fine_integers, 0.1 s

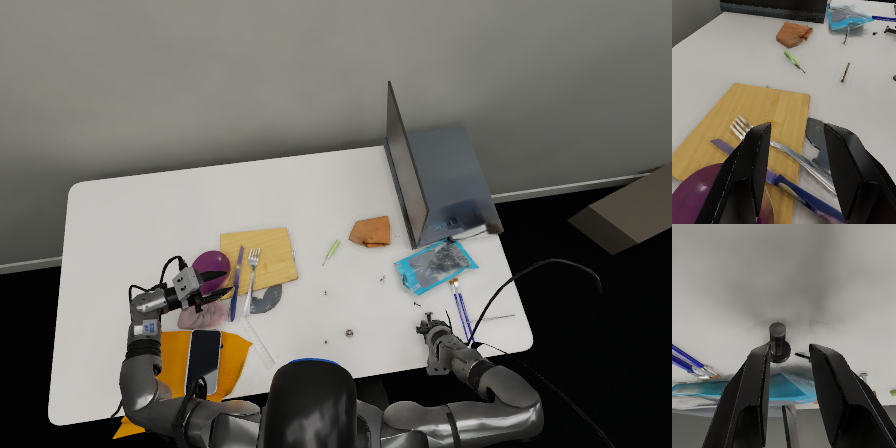R 223 -253 25, 49 5 -87, -8 100 1, 24. L 286 235 134, 44 -82 -38, -88 -47 0, 34. Camera 77 -13 1020, 38 0 -93, 3 -100 1
22350,-25268,2529,-952,26236,458,2367,28552,23532,13403,19022,-11337,12774,3439

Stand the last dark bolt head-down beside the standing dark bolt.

22778,-25842,1835,-928,26095,110,2342,28540,23538,13397,19033,-11356,12755,3456
